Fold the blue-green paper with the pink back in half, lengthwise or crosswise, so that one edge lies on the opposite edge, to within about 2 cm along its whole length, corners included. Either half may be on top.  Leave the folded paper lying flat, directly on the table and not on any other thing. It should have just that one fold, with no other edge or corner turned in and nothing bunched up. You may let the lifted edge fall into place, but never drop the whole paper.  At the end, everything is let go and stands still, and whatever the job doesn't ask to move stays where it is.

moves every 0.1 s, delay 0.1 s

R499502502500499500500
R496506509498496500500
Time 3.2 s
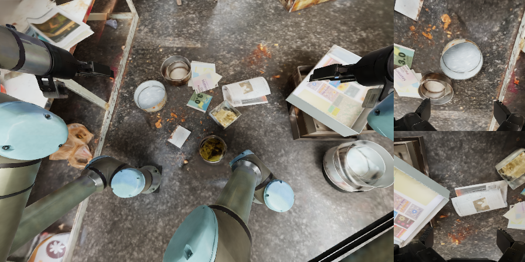C573 R598592320504588547400501507088 L413591331504587548400501508088

R491513520496491500500
R484521532494487500500
R475530541493483500500
R464539549492479500500
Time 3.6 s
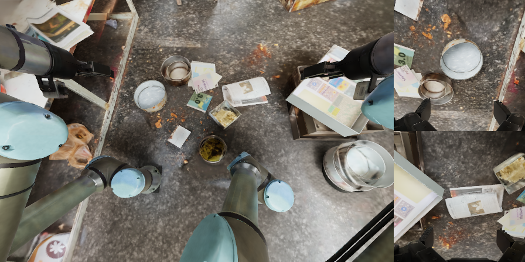C573 R592599329497591542400500493088 L413591331504587548400501508088

R451549554490476499500
R436558556489474497500
R421567553489473496500
R407574546490471495500
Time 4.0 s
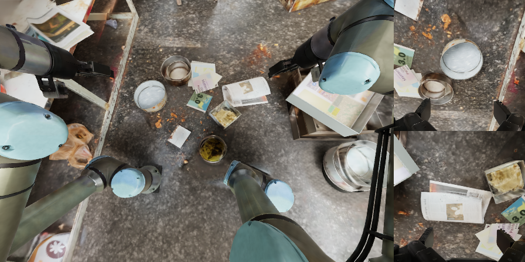C573 R571620349489596526408500461088 L413591331504587548400501508088

R397580535490471494500
R390584522490470493500
R387586508491472492500
R390584495492473492500
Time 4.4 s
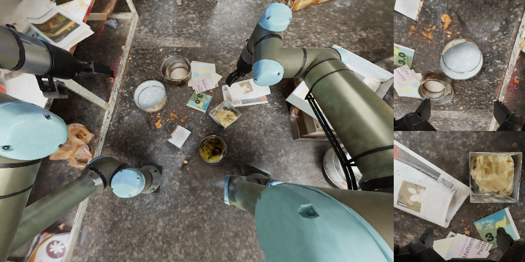C573 R532650359490599510428500431088 L413591331504587548400501508088

R398579484494476492500
R412571477495478493500
R428559474497482494500
R447545477498486496500
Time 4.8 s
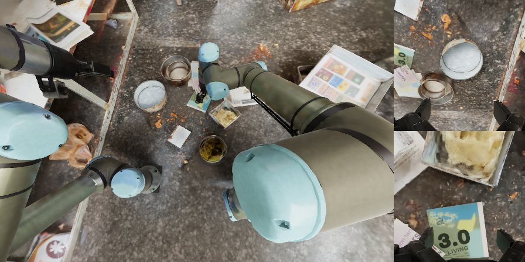C573 R498677351498600501451500413088 L413591331504587548400501508088

R468527485499492497500
R486512494499497499500
R496503499
hold
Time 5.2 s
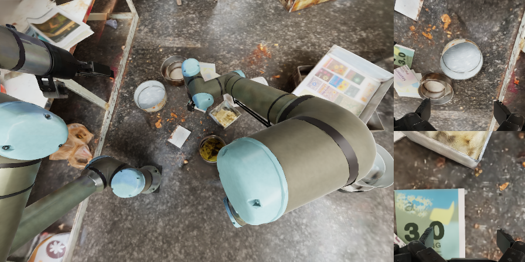C573 R490683347500600500457500410088 L413591331504587548400501508088

hold
hold
R499505501500500500460
R499509501500499500460
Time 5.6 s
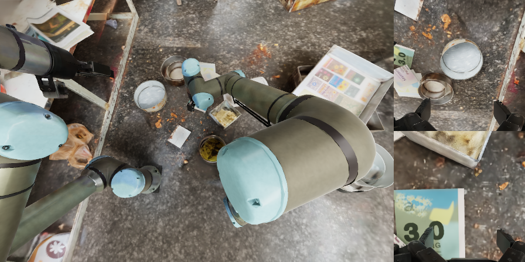C573 R490684347500600500457500410088 L413591331504587548400501508088

R499511501500499500460
R499510500500499500476
R499509500500500500483
R499509500500500500492
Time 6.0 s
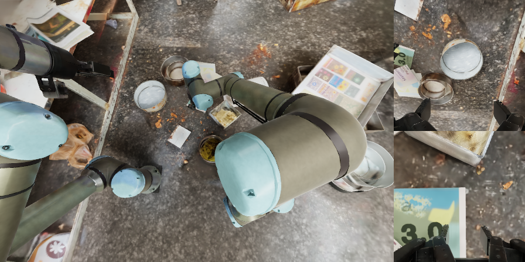C573 R490687348500600500457500410048 L413591331504587548400501508088

R499509499500500500492
R499508499
R499507499
R500506500
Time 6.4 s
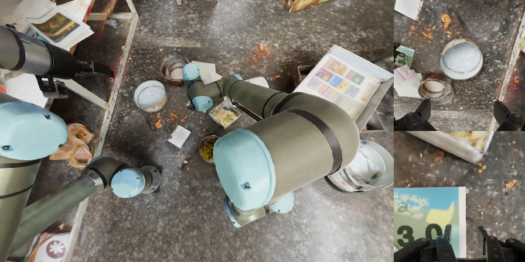C573 R490690348500600500457500410040 L413591331504587548400501508088

R500505500
R500504500
R500504500
R500504499
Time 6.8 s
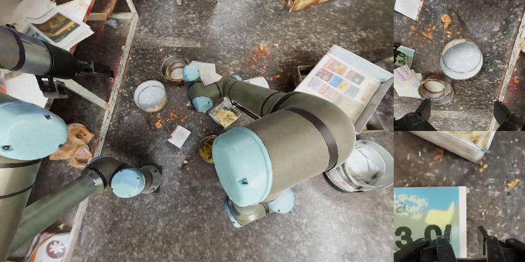C573 R490691348500600500457500410040 L413591331504587548400501508088

R500504499
R500504499
R500504500
R500503500
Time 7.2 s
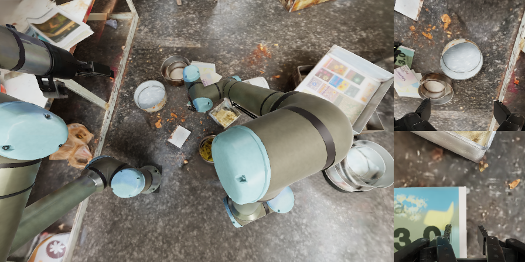C573 R490693348500600500457500410040 L413591331504587548400501508088

R500503500
R499503500
R500504500
R500503499
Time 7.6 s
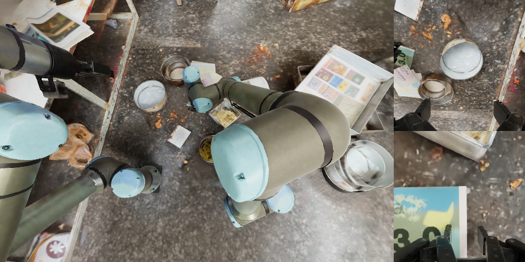C573 R490694348500600500457500410040 L413591331504587548400501508088

R500503499
R500503500
R500504500
R500503500
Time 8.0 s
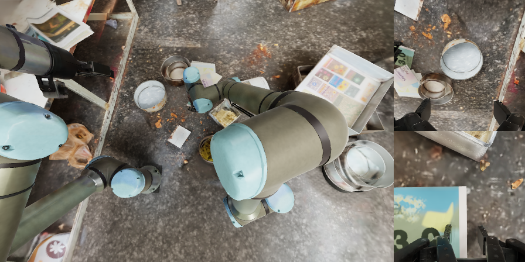C573 R490695348500600500457500410040 L413591331504587548400501508088

hold
hold
hold
hold
R500500500500500500461
